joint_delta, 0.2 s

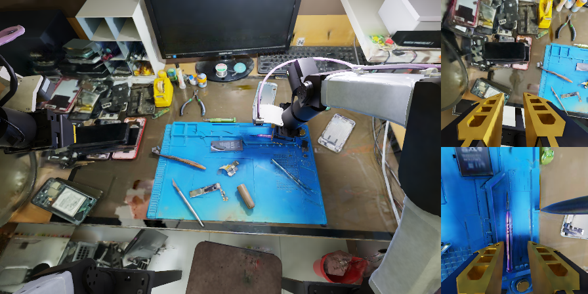R joints 14 121 82 -37 -14 -74, 419 -128 20, 17 30 -94, 98 -4 17, 31. L joints 16 70 69 -65 3 6, 264 340 214, 41 7 -91, 17 -99 0, 25. Camera 61 -6 552, 49 6 -87, 6 -100 -4

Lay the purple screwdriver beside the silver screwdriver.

R499513500499498499489 L500500500500500500501
